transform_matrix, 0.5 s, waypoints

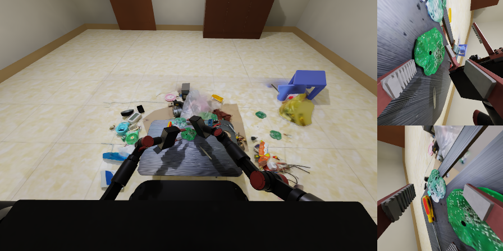R 673 -14 56, 66 47 -58, -36 -48 -80, 70. L 583 47 58, 56 -66 -50, 32 -38 87, 70. Base. Camera 109 0 766, 61 0 -79, 0 -100 0
right matrix: 0.656 -0.362 0.663 0.673 -0.741 -0.479 0.472 -0.014 0.147 -0.800 -0.582 0.056; gripper: 0.070
left matrix: 0.765 0.321 0.559 0.583 0.644 -0.381 -0.663 0.047 0.000 0.867 -0.499 0.058; gripper: 0.070
base: 0.000 0.000 0.000

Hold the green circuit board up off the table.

right matrix: 0.651 -0.363 0.667 0.675 -0.745 -0.473 0.470 -0.016 0.145 -0.803 -0.578 0.047
left matrix: 0.765 0.321 0.559 0.587 0.644 -0.380 -0.664 0.040 -0.001 0.868 -0.497 0.048
